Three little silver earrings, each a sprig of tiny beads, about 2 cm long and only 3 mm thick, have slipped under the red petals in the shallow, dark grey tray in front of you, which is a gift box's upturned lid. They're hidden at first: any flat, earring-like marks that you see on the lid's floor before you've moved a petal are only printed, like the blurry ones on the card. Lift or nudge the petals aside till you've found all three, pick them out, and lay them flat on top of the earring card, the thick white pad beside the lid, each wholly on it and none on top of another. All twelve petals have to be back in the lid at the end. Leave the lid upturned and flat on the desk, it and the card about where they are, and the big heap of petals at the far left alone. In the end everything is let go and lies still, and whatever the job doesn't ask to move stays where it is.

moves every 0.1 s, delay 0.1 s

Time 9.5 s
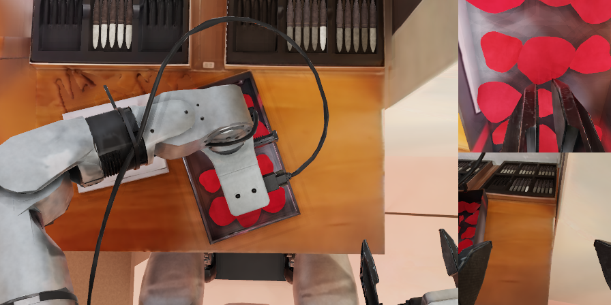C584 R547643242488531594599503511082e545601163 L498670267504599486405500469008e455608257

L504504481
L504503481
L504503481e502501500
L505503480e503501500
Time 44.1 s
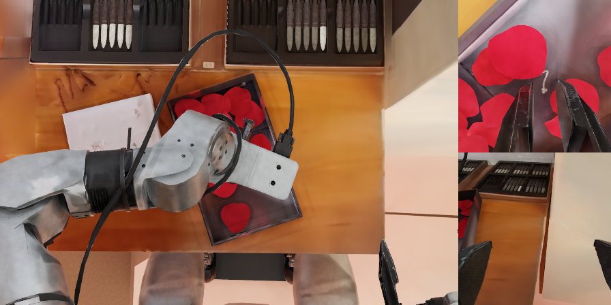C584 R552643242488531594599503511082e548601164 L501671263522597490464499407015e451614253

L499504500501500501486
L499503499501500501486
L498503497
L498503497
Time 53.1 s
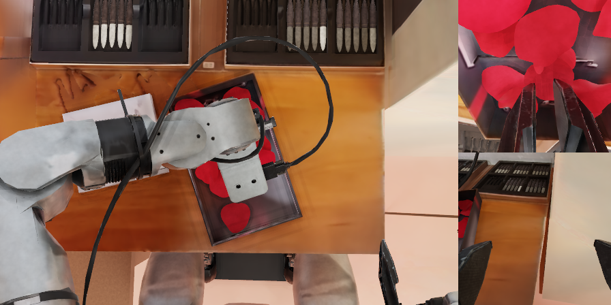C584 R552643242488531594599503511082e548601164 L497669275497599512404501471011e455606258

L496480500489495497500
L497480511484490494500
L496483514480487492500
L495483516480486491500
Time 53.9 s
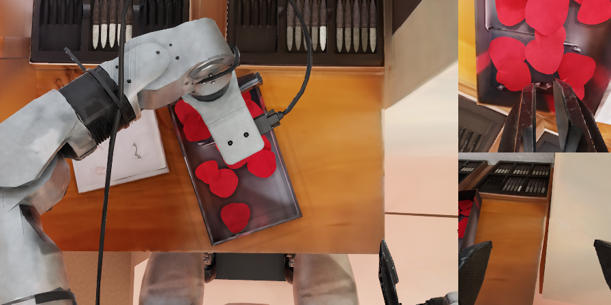C584 R552643242488531594599503511082e548601164 L494659281506599487411499455011e455602260

L501499498
L501499498
hold
hold
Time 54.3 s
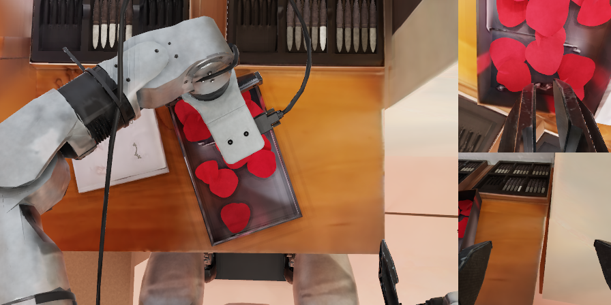C584 R552643242488531594599503511082e548601164 L495659281507599486411500455011e455602260

hold
hold
hold
L501506497500500500531
L501512495501500500531
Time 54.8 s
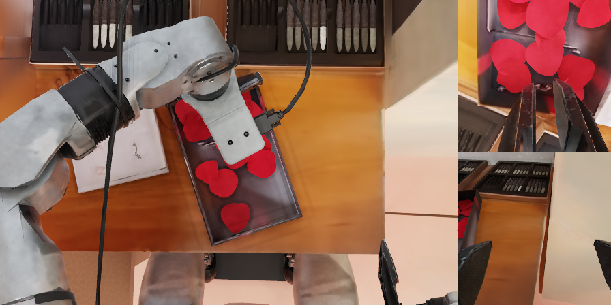C584 R552643242488531594599503511082e548601164 L495659280507599485411500455024e455602259

L501521491501500501518
L500527489
L500526492
L500522495
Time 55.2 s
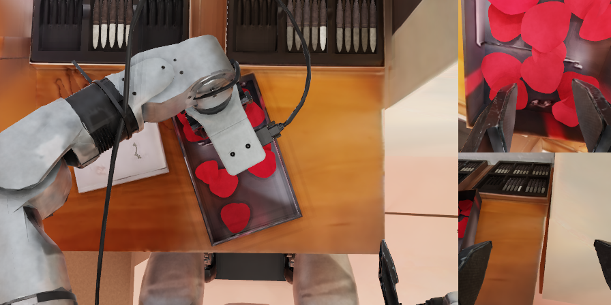C584 R552643242488531594599503511082e548601164 L495666277507599486411500454041e455605259

L499517499
L498514499
L498510499501501502460
L498507498501501502460
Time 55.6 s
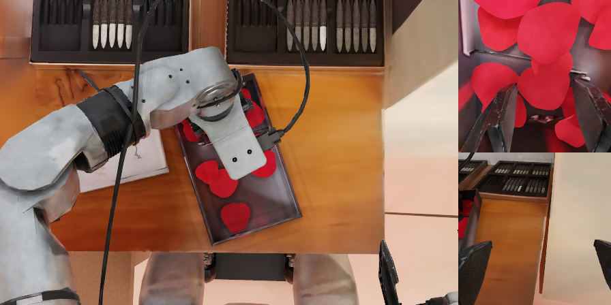C584 R552643242488531594599503511082e548601164 L495670277507599486411500454027e456607258

L499505498501501501474
L499505498500500501478
L499505498500500501478
L498505498500500501479
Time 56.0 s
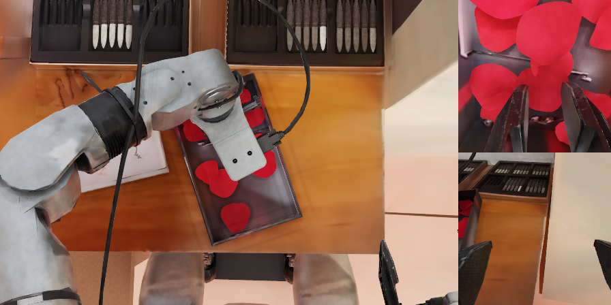C584 R552643242488531594599503511082e548601164 L496671277506599487411500455022e457607258

L498497501
L497489503
L495489510
L495490516
L498494513
L499496507
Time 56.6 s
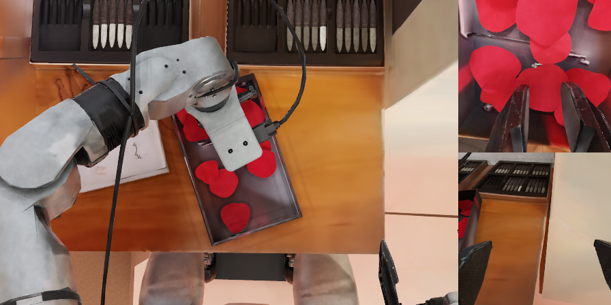C584 R552643242488531594599503511082e548601164 L494668281505599487411499454022e457606259

L501497502
L502496501
L502496501
L502496501
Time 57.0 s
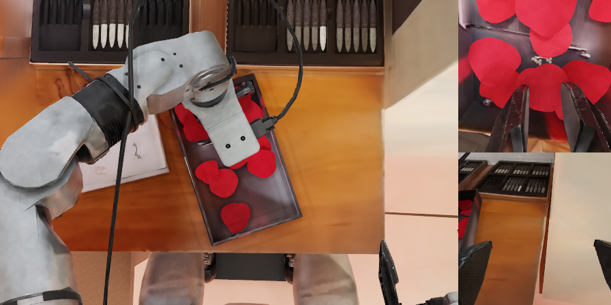C584 R552643242488531594599503511082e548601164 L494668281506599487411499455022e457606259

L501497501
L501498501
hold
hold
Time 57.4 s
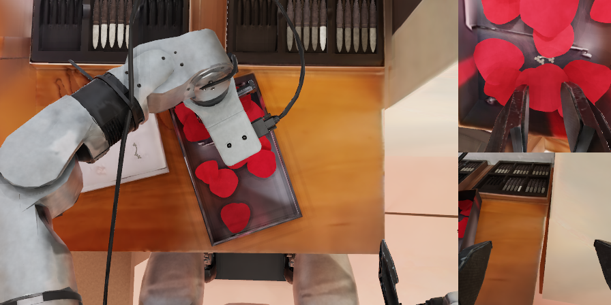C584 R552643242488531594599503511082e548601164 L494667281506599487411500455022e458605259

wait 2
L498504505503503501490
L496507510505506502490
L495511510505505503490
L496513505503503503490
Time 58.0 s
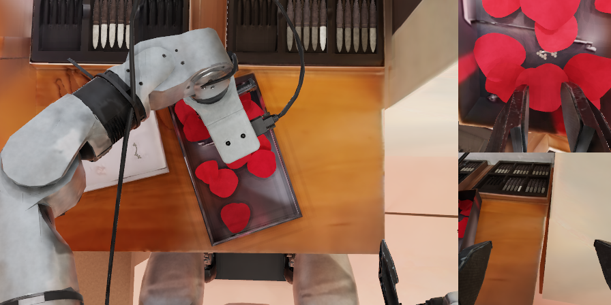C584 R552643242488531594599503511082e548601164 L494669284505599491409500458022e459605259

L497510502501501502514
L497507500500501501514
L497505498500501501512
L498504497
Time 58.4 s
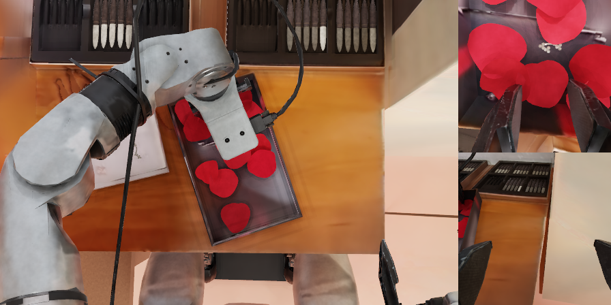C584 R552643242488531594599503511082e548601164 L494670285504600492409501459035e460606259

L498504497
L497504498
L498503499
L498502499
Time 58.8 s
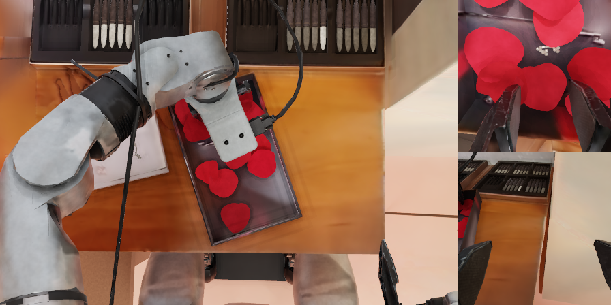C584 R552643242488531594599503511082e548601164 L493671284504600492409500460035e460606259

hold
hold
hold
hold
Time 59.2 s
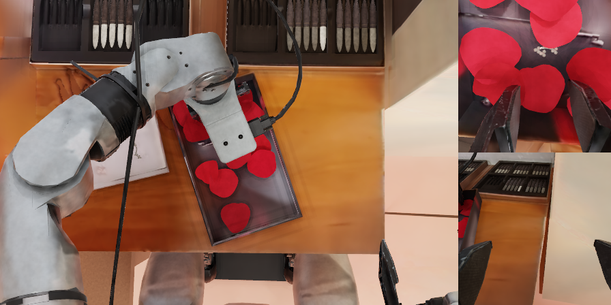C584 R552643242488531594599503511082e548601164 L493671284503600492408500460035e459606259

L500490499
L501480498
L509481492499500499465
L518487487498499498465
L524494481496500497480
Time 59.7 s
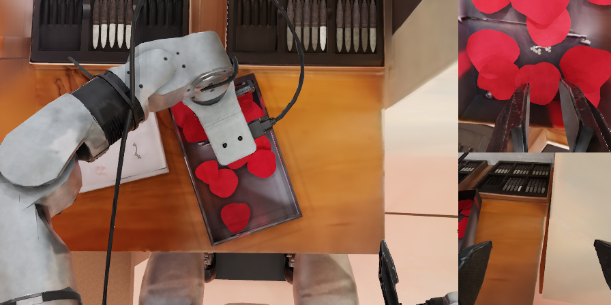C584 R552643242488531594599503511082e548601164 L494667282503600491408499460001e458605259

L527496477495499497500
L522505480496500497500
L515512486498499498500
L507513494
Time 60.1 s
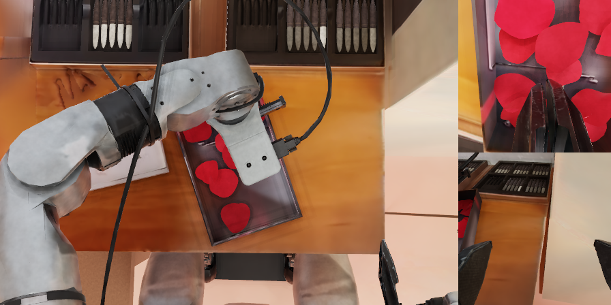C584 R552643242488531594599503511082e548601164 L501668275505599486409499459000e459606259

L502510499
L495505499
L490502496
L487500493
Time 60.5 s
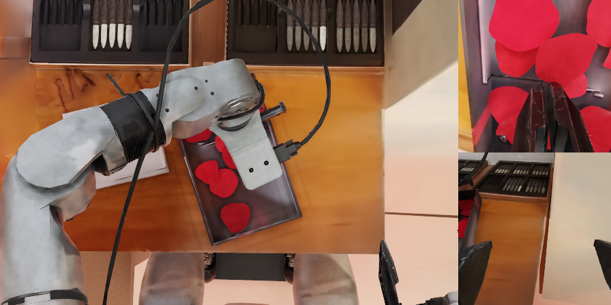C584 R552643242488531594599503511082e548601164 L499671274505599487409499458000e459608258

L486500493
L487500493
L488499493
L494489498500499499522
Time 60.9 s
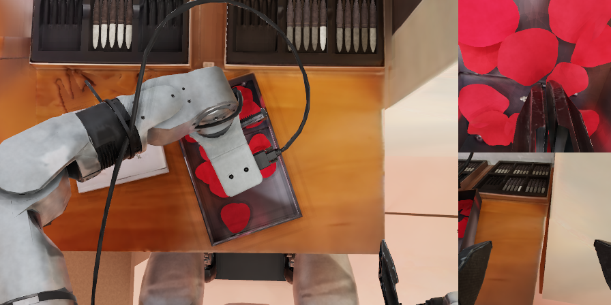C584 R552643242488531594599503511082e548601164 L493671272505599487409499458000e453607257

L502478502499497499522
L507480503498488497516
L508486504498478496500
L506493504498472496500
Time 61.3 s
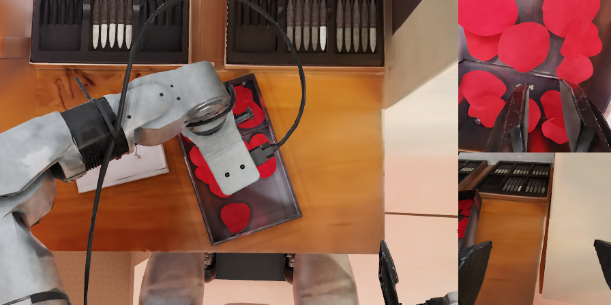C584 R552643242488531594599503511082e548601164 L493666273508599487415500447023e451606257

L507496505497470496500
L506497506497469496500
L507497506497469496500
L507497505498470495500
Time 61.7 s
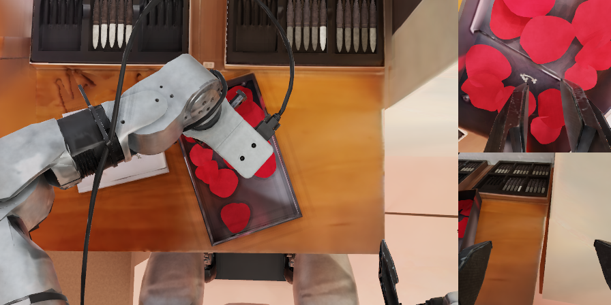C584 R552643242488531594599503511082e548601164 L494666275516598488443499418023e450608256

L506497504498470495500
L506501505498477496500
L505505507499483498500
L505504505499491498500
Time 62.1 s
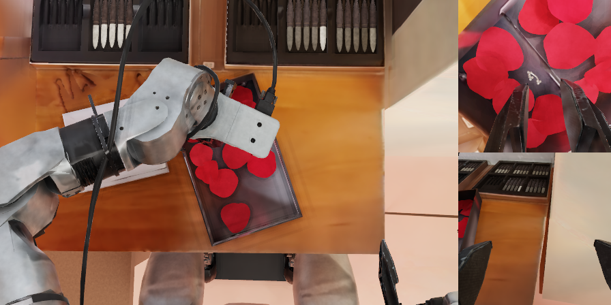C584 R552643242488531594599503511082e548601164 L496667276521597491464499407023e450610255

L502501503500495499500
L503499502
L503499501
L503498500
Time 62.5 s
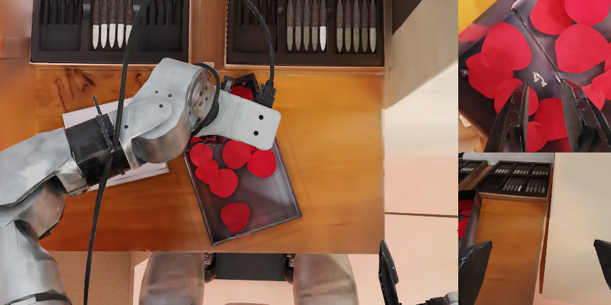C584 R552643242488531594599503511082e548601164 L496668276521597491468499405023e451611255

L503498500
L502499500
hold
hold
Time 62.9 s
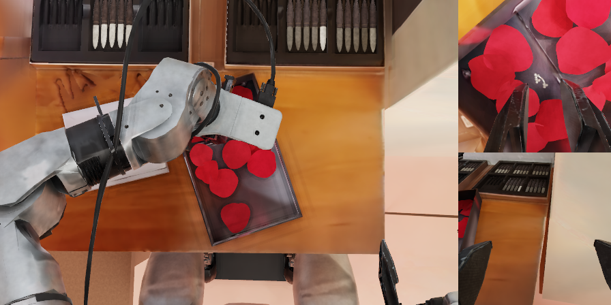C584 R552643242488531594599503511082e548601164 L496668276522597492469499405023e451611254

L501505500
L501511501
L500512501
L498510501
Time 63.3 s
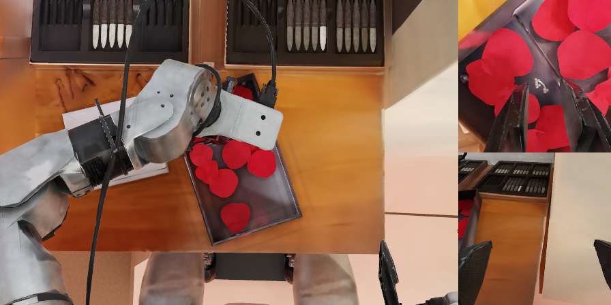C584 R552643242488531594599503511082e548601164 L497670276523597491469499405023e451612254

L498507501
L498506501
L498505500500501501478
L498503500500501501478
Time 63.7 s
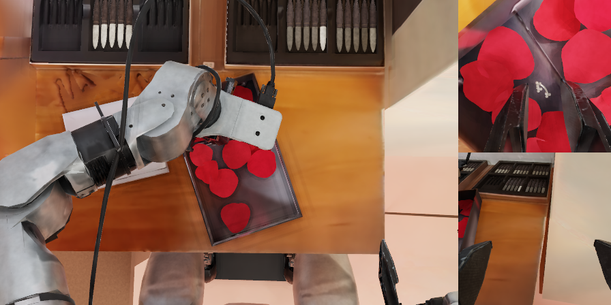C584 R552643242488531594599503511082e548601164 L497672277524597492469500405010e452613254

L498503499500501501490
L498503498
L498503498
L498503498
L498503498
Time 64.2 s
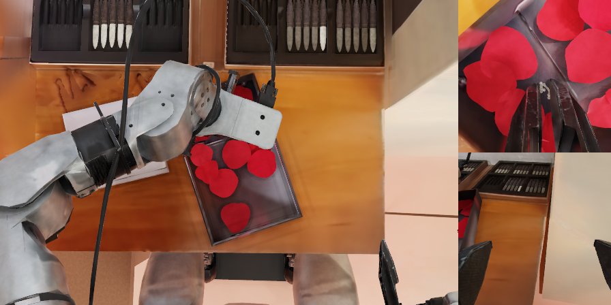C584 R552643242488531594599503511082e548601164 L497672277524597492468500405005e452613254

L498502498
L498489498
L497476498
L498466499
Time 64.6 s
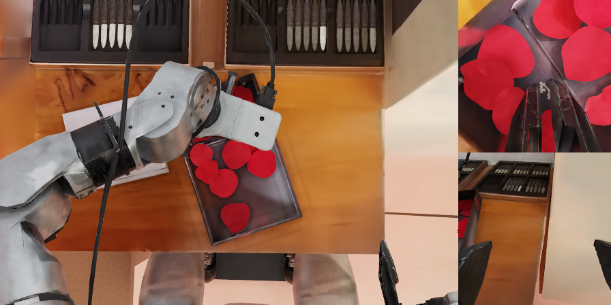C584 R552643242488531594599503511082e548601164 L495668276521597491468499405005e450611254

L500462502
L502474501
L502486501
L502494502
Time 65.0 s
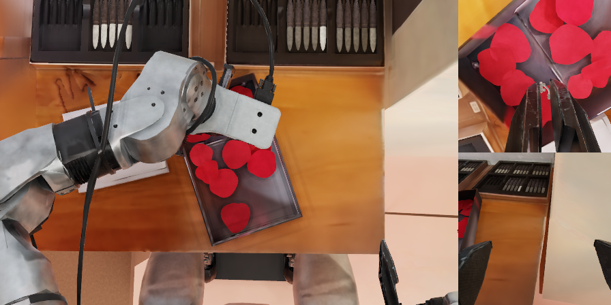C584 R552643242488531594599503511082e548601164 L495661276522597491468498405005e449608255

L502495504
L502495504
L501495504
L501496503
